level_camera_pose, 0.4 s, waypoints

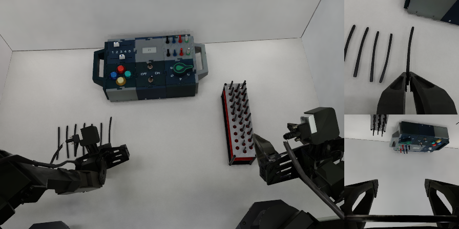R 188 545 218, -30 57 77, -95 -6 -32, 71. L -216 869 310, -3 72 70, 97 -16 20, 3. Camera 931, -2 90 43, 100 2 0
R547636304470557577405494468071 L446717328497572570597484520003

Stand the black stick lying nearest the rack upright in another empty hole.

R547636304470557577406494468071 L459711332520580556580453539000
